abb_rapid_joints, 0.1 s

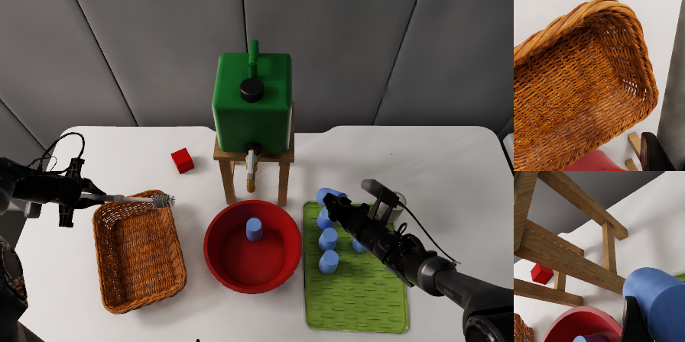R joints 9 94 -32 -35 -29 71, 381 -163 166, 77 41 -49, -3 -75 -67, 38. L joints 29 101 -73 -34 63 -40, 372 368 170, 30 -38 -88, 94 -3 33, 14. Camera -6 -23 896, 54 4 -84, 5 -100 -2
T_ROB_R: MoveAbsJ [9.4,94.1,-32.3,-35.4,-28.8,71.3], vmax, fine, tool0;
T_ROB_R: g_MoveTo 38.2;
T_ROB_L: MoveAbsJ [28.8,100.8,-73.3,-34.2,62.5,-40.1], vmax, fine, tool0;
T_ROB_L: g_MoveTo 14.2;

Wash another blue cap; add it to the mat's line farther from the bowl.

T_ROB_R: MoveAbsJ [7.6,91.2,-30.9,-28.1,-21.0,61.6], vmax, fine, tool0;
T_ROB_R: g_MoveTo 0.0;
T_ROB_L: g_MoveTo 0.0;
